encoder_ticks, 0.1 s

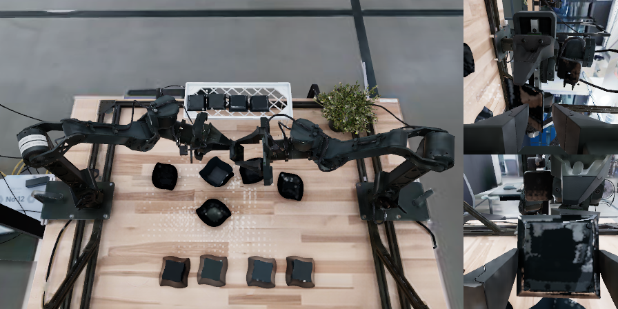R joints -16 86 38 45 -18 0, 78 -10 217, -1 99 -13, 100 1 -2, 60. L joints 27 90 43 40 41 94, 91 22 242, -25 -97 -7, 0 -8 100, 25. Camera -303 10 1049, 41 0 -91, 0 -100 0
1862,3031,2477,2557,1847,2049,60,2354,3067,2540,2502,2515,3120,25

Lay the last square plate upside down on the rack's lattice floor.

1835,2981,2459,2496,1836,2027,48,2384,3036,2519,2475,2544,3130,26
